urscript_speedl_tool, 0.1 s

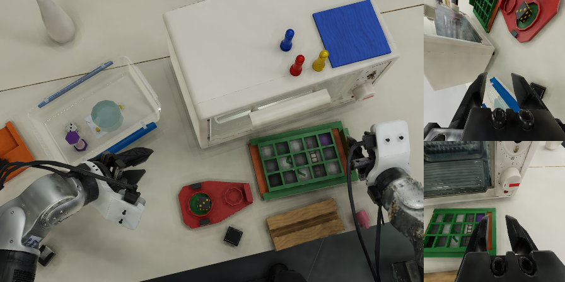R 242 755 203, -19 60 78, 98 3 21, 25. L -110 743 160, 63 63 45, -36 76 -55, 39. Camera 819, 0 97 26, 100 0 0

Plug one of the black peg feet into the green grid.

speedl(in_tool([0.000, 0.000, 0.000, 0.00, 0.00, 0.00]), a=5) # right
rq_move(173) # right
speedl(in_tool([0.017, 0.041, 0.046, -0.68, 0.06, 0.04]), a=5) # left
rq_move(116) # left
